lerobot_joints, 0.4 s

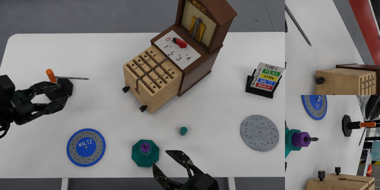R joints 22 -57 36 -133 -26 7 -16, 305 -53 91, 70 60 -39, 65 -76 0, 47. L joints -3 63 -15 -104 43 17 -28, 504 256 130, 59 -63 -50, -74 -67 -4, 44. Camera 139 -4 858, 44 1 -90, 0 -100 -1
{"right_j1.pos": 21.8, "right_j2.pos": -57.2, "right_j3.pos": 36.0, "right_j4.pos": -132.8, "right_j5.pos": -26.5, "right_j6.pos": 7.2, "right_j7.pos": -16.3, "right_grip.pos": 50, "left_j1.pos": -3.2, "left_j2.pos": 63.4, "left_j3.pos": -15.4, "left_j4.pos": -104.5, "left_j5.pos": 42.7, "left_j6.pos": 16.9, "left_j7.pos": -28.3, "left_grip.pos": 46}

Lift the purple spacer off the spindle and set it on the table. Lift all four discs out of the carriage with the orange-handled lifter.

{"right_j1.pos": 21.8, "right_j2.pos": -56.7, "right_j3.pos": 36.7, "right_j4.pos": -134.4, "right_j5.pos": -25.9, "right_j6.pos": 8.0, "right_j7.pos": -17.0, "right_grip.pos": 51, "left_j1.pos": -3.7, "left_j2.pos": 64.3, "left_j3.pos": -13.2, "left_j4.pos": -96.6, "left_j5.pos": 43.1, "left_j6.pos": 12.0, "left_j7.pos": -34.4, "left_grip.pos": 47}
